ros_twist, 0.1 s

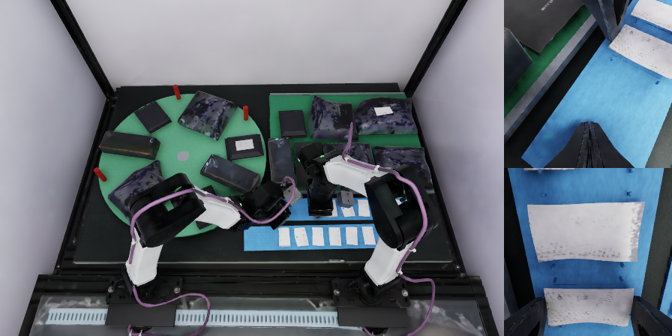R 251 -181 19, -1 -2 -100, -100 -2 1, 56. L 250 -92 15, 39 -61 -68, -84 -54 0, 0. Camera -166 -7 965, 51 2 -86, 2 -100 -2

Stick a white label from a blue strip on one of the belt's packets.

right_twist: {linear: {x: 0.002, y: 0.001, z: 0.004}, angular: {x: 0.03, y: -0.05, z: 0.00}}
right_gripper: {position: 0.051}
left_twist: {linear: {x: -0.006, y: 0.000, z: -0.004}, angular: {x: 0.00, y: 0.00, z: 0.00}}
left_gripper: {position: 0.000}
